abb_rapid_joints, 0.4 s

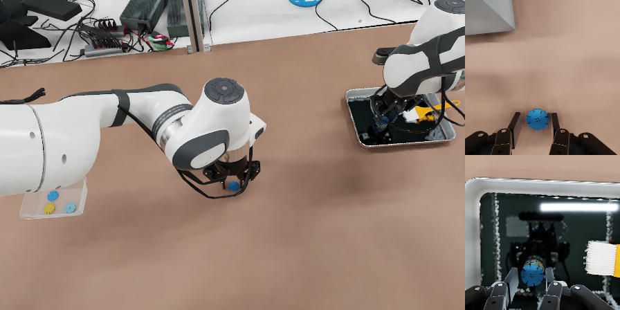R joints 2 29 0 -118 4 148 -1, 590 -500 33, 0 3 -100, 1 -100 -3, 39. L joints -40 55 -17 -76 19 128 -57, 451 -53 17, 0 0 -100, -9 -100 0, 40. Camera 57 -42 799, 52 -2 -85, -11 -99 -4
T_ROB_R: MoveAbsJ [1.8,28.8,0.2,-118.3,4.0,148.3,-1.3], vmax, fine, tool0;
T_ROB_R: g_MoveTo 39.0;
T_ROB_L: MoveAbsJ [-40.2,55.2,-17.3,-75.9,18.8,128.0,-56.8], vmax, fine, tool0;
T_ROB_L: g_MoveTo 39.9;

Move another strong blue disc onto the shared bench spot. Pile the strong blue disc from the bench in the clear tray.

T_ROB_R: MoveAbsJ [1.8,28.9,0.2,-118.3,4.0,148.4,-1.3], vmax, fine, tool0;
T_ROB_R: g_MoveTo 39.5;
T_ROB_L: MoveAbsJ [-40.4,55.5,-17.1,-75.9,18.8,128.5,-56.9], vmax, fine, tool0;
T_ROB_L: g_MoveTo 40.0;
